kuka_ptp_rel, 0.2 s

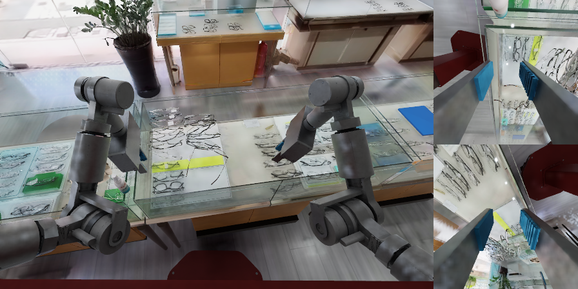R joints 149 -110 86 64 5 -114 -46, 440 -207 136, 10 24 -97, -92 39 0, 38. L joints -120 -116 102 -91 13 124 -117, 398 234 133, 1 -8 -100, 98 19 0, 37. Torso joints 348. Base. Head 0 55. Camera 60 0 704, 59 0 -81, 0 -100 1

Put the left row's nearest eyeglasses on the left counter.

R: GRIP(36.0)
L: GRIP(35.4)
SET_base({forward 9.4, left -0.9, turn_left -0.24})
